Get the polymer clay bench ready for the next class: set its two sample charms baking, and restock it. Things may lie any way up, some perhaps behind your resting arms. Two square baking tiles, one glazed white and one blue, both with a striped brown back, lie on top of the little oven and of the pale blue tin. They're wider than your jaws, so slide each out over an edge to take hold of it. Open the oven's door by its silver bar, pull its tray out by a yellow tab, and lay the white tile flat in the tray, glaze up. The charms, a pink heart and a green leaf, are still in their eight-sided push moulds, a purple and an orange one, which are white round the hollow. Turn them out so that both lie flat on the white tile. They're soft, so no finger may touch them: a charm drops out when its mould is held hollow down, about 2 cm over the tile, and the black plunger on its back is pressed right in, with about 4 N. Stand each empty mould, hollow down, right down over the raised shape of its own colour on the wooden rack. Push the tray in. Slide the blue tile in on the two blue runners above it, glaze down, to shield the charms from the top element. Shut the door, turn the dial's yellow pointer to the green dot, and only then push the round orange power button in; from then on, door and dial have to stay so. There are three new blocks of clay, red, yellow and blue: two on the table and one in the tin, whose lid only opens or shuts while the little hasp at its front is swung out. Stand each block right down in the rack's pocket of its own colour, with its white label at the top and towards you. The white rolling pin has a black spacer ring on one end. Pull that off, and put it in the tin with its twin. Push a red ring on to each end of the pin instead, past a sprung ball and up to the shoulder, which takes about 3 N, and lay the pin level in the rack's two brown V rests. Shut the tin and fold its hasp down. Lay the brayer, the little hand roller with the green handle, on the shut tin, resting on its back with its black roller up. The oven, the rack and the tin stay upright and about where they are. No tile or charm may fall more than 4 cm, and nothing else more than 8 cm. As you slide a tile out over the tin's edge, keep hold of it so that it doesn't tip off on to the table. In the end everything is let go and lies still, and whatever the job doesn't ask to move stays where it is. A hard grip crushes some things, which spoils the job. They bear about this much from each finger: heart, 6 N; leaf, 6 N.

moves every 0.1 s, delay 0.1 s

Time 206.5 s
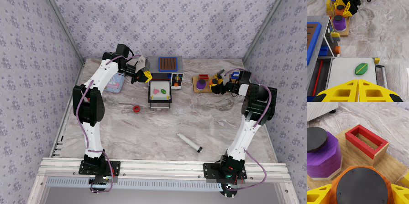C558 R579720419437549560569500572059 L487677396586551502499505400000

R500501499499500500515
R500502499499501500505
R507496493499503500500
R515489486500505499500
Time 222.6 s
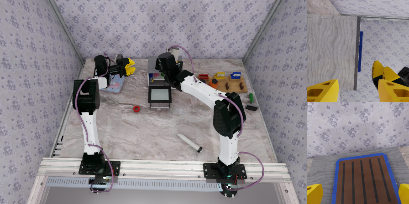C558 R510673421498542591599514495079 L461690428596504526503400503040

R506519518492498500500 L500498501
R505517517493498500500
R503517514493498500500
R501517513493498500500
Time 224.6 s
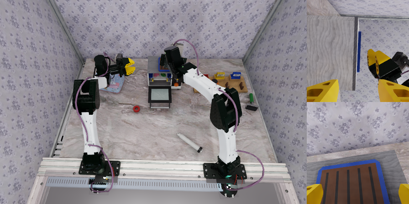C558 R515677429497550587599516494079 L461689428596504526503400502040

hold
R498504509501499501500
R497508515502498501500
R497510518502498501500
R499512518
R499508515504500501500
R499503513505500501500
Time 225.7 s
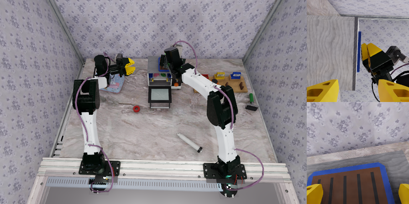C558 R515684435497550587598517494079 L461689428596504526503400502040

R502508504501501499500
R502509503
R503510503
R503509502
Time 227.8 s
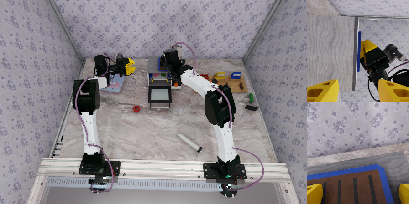C558 R514686437500548588599514492079 L461689428596504526503400502040

R469503493496495501500
R467503492496495501500
R465503492496494501500
R464503491496494502500
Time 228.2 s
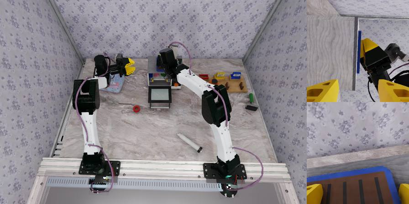C558 R509686438499548588599513494079 L461689428596504526503400502040

R465503491496494502500
R465503491496494502500
R465503490496494502500
R465503490496494502500
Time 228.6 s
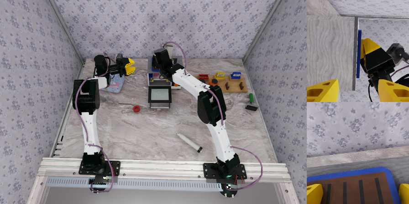C558 R502686438497547588599513496079 L461689428596504526503400502040

R467503490496494502500
R472503490496495502500
R475502490496495502500
R476501490496495503500
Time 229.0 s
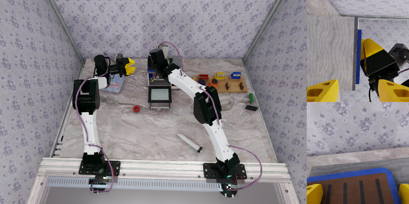C558 R497686438496547588599513498079 L461689428596504526503400502040

R476500491497495503500
R475500491497494503500
R475499491497494503500
R476499491497494503500
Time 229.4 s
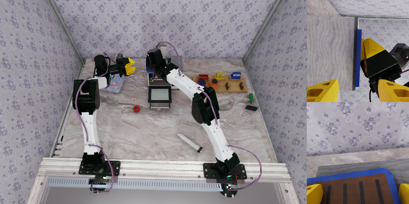C558 R495686439495547588599513499079 L461689428596504526503400502040

R479499490497495503500
R482499490497495503500
R483499490497495503500
R484499490497496503500
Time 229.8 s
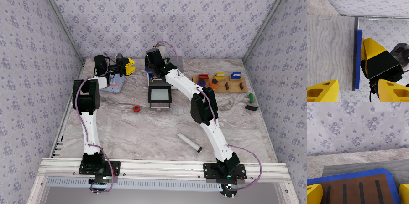C558 R493686439494547588599513500079 L461689428596504526503400502040

R484499490497496503500
R486499492498496503500
R490499494498497502500
R496500498
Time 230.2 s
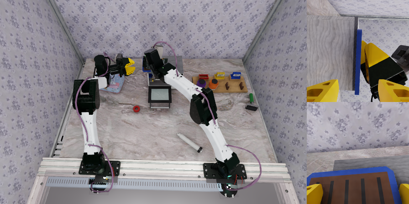C558 R489686436490549587599515503079 L461689428596504526503400502040

hold
hold
hold
hold
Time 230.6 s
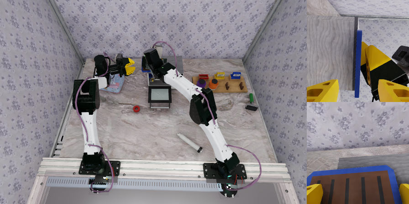C558 R489686436489550586599516503079 L461689428596504526503400502040

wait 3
R506492500
R511484499500502499500
R517471486501503501500
R522458474503504503500
R524457469504503503500
R520455471505502503500
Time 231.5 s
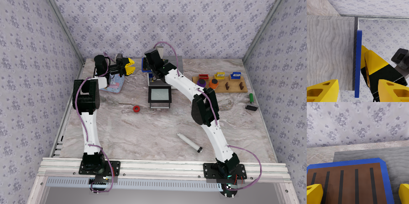C558 R493685429490554584599514502079 L461689428596504526503400502040

R513454479506501503500
R510458485507501503500
R511464487506501502500
R512467487505502502500
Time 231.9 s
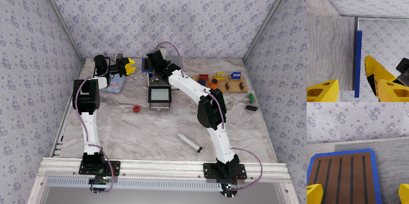C558 R494681425489554584599515503079 L461689428596504526503400502040

R512466488506502502500
R511464487506501502500
R512465486506501502500
R511465489506501502500
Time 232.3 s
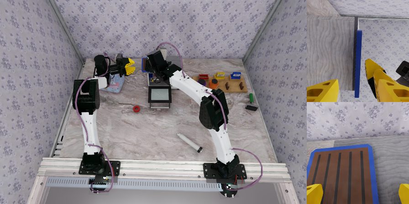C558 R494680423489554583599514504079 L461689428596504526503400502040

R510467492506502502500
R509469494506502502500
R509470494506502502500
R509470494506502502500
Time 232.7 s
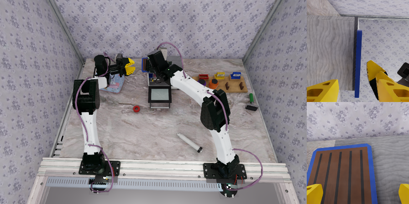C558 R495679422489554583599514504079 L461689428596504526503400502040

R510470494506502502500
R509471496506502502500
R507476498505502502500
R503486500503501501500
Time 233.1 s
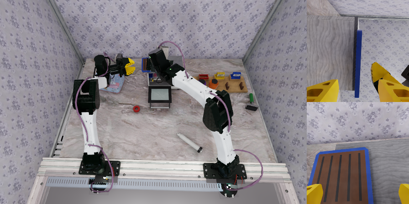C558 R497672421489550586599516503079 L461689428596504526503400502040

R501497501
R499503502
R499503502
R499503501
R499503501
R499503501
R499503501
R499503501
R499503501
R499503501
R499503501 L503500500
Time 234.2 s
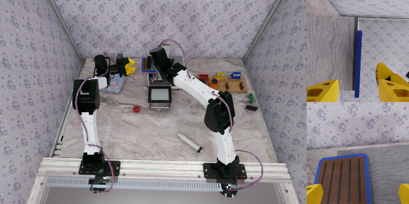C558 R497671421489549586599516503079 L461689428596504526503400502040

R499503501 L506500500
R499503501 L509500500
R499503501 L512500500501501500500
R499503501 L512500500
R499503501 L511500501
R499503501 L510500501
R499502501 L508500501
R499502501 L507501501
R499502501 L507501501
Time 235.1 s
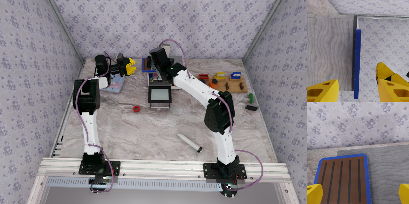C558 R497671421489549586599516503079 L462689428597504526503400502040

R499502501 L506501501
L504501501
L501501501
R500498500
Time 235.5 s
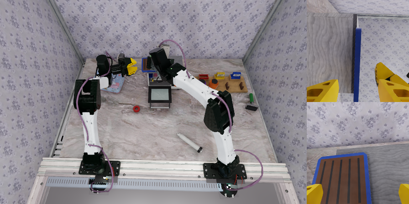C558 R497672421490550586599516503079 L464689428597504526503400502040

R500498500
hold
hold
hold
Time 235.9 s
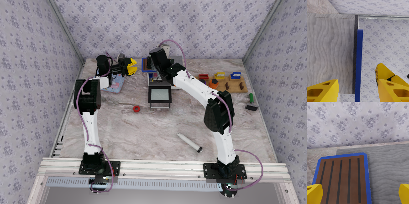C558 R497672421490550586599516503079 L464689428597504526503400502040

hold
L506500501502501500500
L513501502502503500500
L519501502502504500500
L522501501502504500500
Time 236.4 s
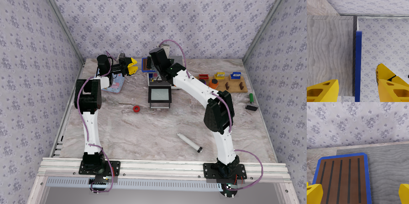C558 R497672421490550586599516503079 L468690429597503523503400500040

L516500500501503500500
L512500500501502500500
L509500501501502500500
L509501501
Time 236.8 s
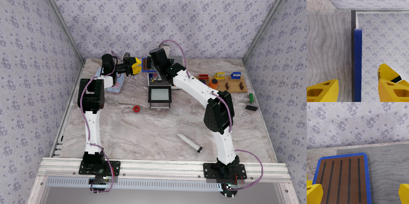C558 R497672421489550586599516503079 L471689429598503521503400498040

L508501500
L509501499500502500500
L509500500
L510500500501502500500
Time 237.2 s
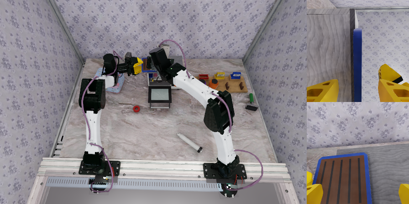C558 R497672421489550586599516503079 L474689429598503519503400497040

L508501499
L505501499
L502501499
L501501500
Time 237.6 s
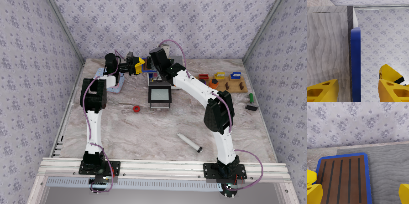C558 R497672421489550586599516503079 L476689429598502518503400497040

hold
R509495494499494498500 L501501500500500500490
R517491488497487495500 L501501500500500500490
R523488478495481493500 L501500500500500500484
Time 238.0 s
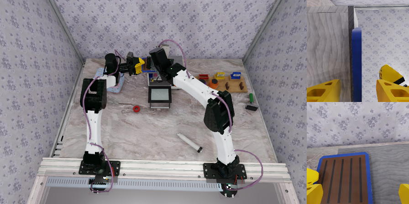C558 R497673419485553584599513510079 L476689429598502518503400497028

R529479473496479493500 L501500500500500500489
R528478469496477493495 L501500500500500500485
R523487465495474491495 L500500500500500500490
R516503466493472489495 L500500500500500500484
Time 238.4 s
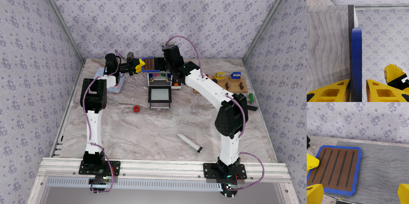C558 R506665414471554579595509529074 L476689429598502518503400497009

R512514468491472487500 L500500500500500500489
R507521470490471486500 L500500500500500500494
R505522469490471486500 L499500500500500500494
R505519471490473487495 L499500500500500500494
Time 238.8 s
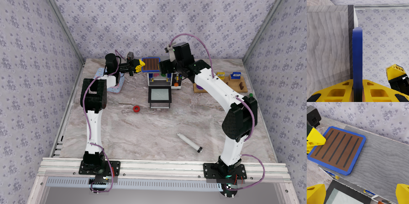C558 R508670409460563566586501552072 L476689429598502518503400497007

R506516474491475488495
R505513478492476489500 L500495500501500500494
R504513482493476490500 L500489500503500500494
R503519483491475491500 L497482500504500500494
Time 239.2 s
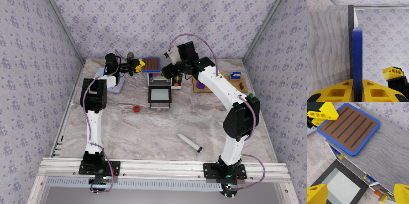C558 R509669405453568556574496567068 L476689429598502518503400497007

R504526483489475492500 L494475500506499500494
R504529481488475493494 L490466499508498500494
R505526479489474495494 L487458498509498500494
R505521479489475497494 L486449497512497500494
